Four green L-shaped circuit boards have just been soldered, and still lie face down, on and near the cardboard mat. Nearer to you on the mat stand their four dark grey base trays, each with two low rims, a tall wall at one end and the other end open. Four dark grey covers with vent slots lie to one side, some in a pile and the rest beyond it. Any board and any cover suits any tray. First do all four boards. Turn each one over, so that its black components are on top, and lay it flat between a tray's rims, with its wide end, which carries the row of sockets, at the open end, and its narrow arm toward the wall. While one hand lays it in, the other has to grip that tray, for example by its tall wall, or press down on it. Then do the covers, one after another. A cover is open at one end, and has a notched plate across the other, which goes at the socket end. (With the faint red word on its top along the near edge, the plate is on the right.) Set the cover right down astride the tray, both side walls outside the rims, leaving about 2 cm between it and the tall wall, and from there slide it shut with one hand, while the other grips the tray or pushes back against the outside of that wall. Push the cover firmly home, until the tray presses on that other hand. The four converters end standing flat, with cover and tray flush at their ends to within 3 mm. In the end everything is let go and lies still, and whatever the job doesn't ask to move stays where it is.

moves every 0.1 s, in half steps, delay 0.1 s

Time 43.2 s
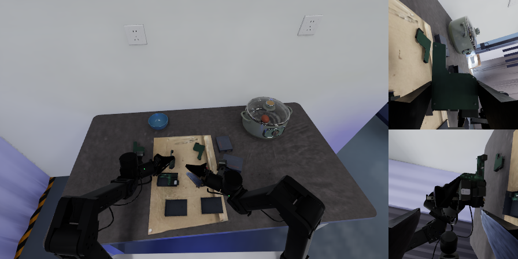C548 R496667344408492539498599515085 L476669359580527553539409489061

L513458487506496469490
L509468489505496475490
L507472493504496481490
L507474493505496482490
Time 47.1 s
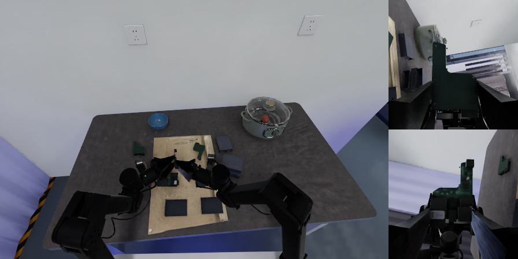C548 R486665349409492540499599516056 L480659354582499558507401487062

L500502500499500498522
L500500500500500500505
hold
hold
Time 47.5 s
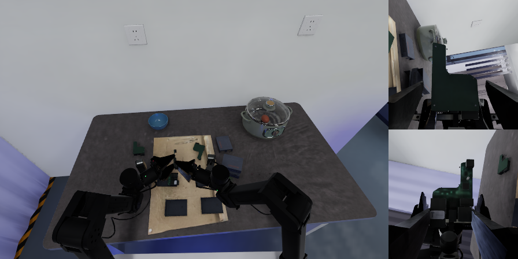C548 R485665349409493540499599516056 L480660354581499558507401488086

hold
R505500497 L476502483
R509500496 L452506465
R516504492503496498490 L459512461508510509500
R518506488507494493490 L478514464515520519500
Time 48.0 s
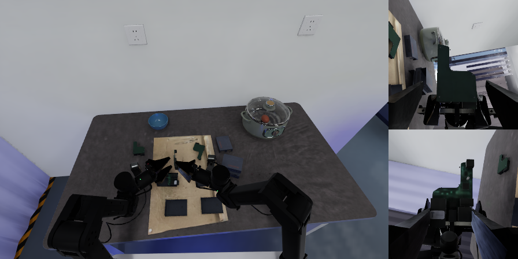C548 R486665349409493540499599516056 L474661351581500559508401488086

R516514482514486485490 L492520467522526526500
R510520476521480478490 L499526470522526529500
R509530474525476473490 L500528471522526529500
R510532472526474470490 L498528472522526529500
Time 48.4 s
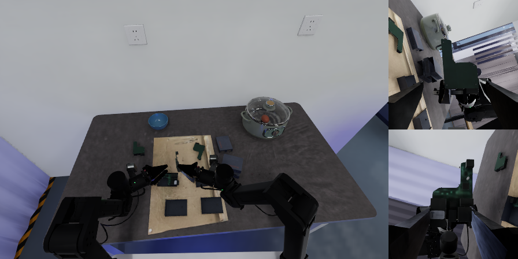C548 R489667346405499530508596528056 L472665345589507546522407472086

R510532472526474470490 L497528471525526529500
R510530472526474470490 L497528471525526529500
R509528474527474472490 L497530471522526529500
R509528474527474472490 L497530471521526527500
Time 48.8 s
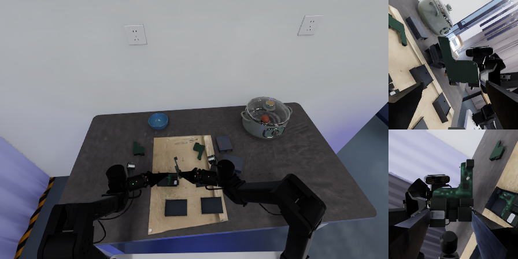C548 R491671343402512517518588543056 L471669341592517535532416456086

R511530473527474472490 L496530469521526527500
R511530473527474472490 L496530466522526526500
R511530473527474472490 L495530465522526526500
R512530472527474472490 L495532467524526527500
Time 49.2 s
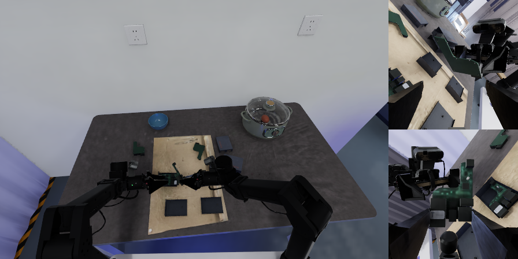C548 R492674340404527505525576561056 L471674336593529524538430440086

R512530472527474472490 L493530468524526527500
R512528472525474473490 L494530470522524529500
R514528474524474471490 L494528470521524527500
R514530474526474470490 L495528472521524527500
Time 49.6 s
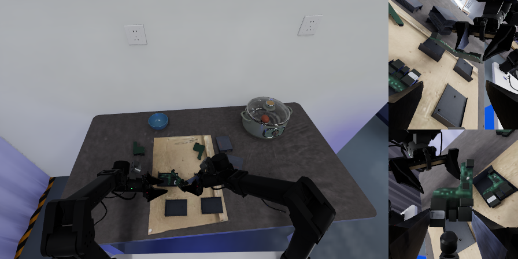C548 R493678336411545496526557578056 L469680331588545515539450422086

R514530474527476472490 L495528472521524527500
R515530473527476472490 L495526475521524527500
R515528475524476471490 L493524476521524527500
R513526477524474471490 L495522475521524527500
